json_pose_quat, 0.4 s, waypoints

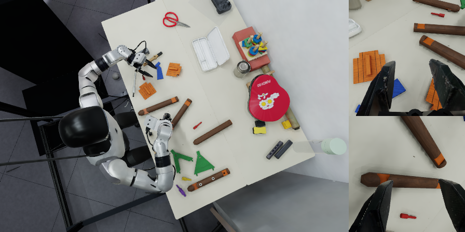R 257 -2 126, 13 43 -89, 60 68 42, 53. L 288 252 122, 60 -71 -37, -76 -65 1, 42. Camera 240 -160 1040, 7 17 -98, 93 -37 0
{"right": {"position": [0.257, -0.002, 0.126], "rotation": [0.010, -0.326, -0.916, -0.234], "gripper": 0.053}, "left": {"position": [0.288, 0.252, 0.122], "rotation": [0.237, 0.752, -0.344, 0.510], "gripper": 0.042}}

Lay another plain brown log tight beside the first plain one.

{"right": {"position": [0.251, 0.066, 0.096], "rotation": [-0.068, -0.156, -0.980, -0.104], "gripper": 0.054}, "left": {"position": [0.288, 0.253, 0.122], "gripper": 0.043}}
